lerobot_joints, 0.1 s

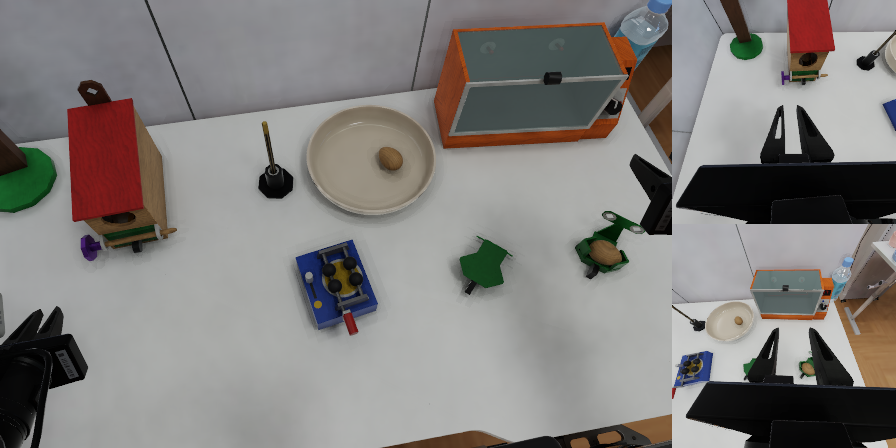R joints 1 65 -53 9 -4 3, 298 -334 257, 92 -7 -39, -8 -100 -1, 41. L joints 3 65 -33 -2 -2 1, 280 339 155, 84 3 -54, 2 -100 -3, 19. Camera 82 49 673, 44 -8 -89, -18 -98 0
{"right_j1.pos": 1.3, "right_j2.pos": 65.4, "right_j3.pos": -52.9, "right_j4.pos": 8.8, "right_j5.pos": -4.1, "right_j6.pos": 2.9, "right_grip.pos": 42, "left_j1.pos": 3.4, "left_j2.pos": 64.8, "left_j3.pos": -32.6, "left_j4.pos": -2.5, "left_j5.pos": -1.6, "left_j6.pos": 1.3, "left_grip.pos": 20}

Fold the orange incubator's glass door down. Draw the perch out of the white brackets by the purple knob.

{"right_j1.pos": 2.4, "right_j2.pos": 81.4, "right_j3.pos": -65.9, "right_j4.pos": 11.9, "right_j5.pos": -5.8, "right_j6.pos": 4.3, "right_grip.pos": 41, "left_j1.pos": 4.4, "left_j2.pos": 83.0, "left_j3.pos": -40.1, "left_j4.pos": -5.2, "left_j5.pos": -2.1, "left_j6.pos": 0.7, "left_grip.pos": 18}
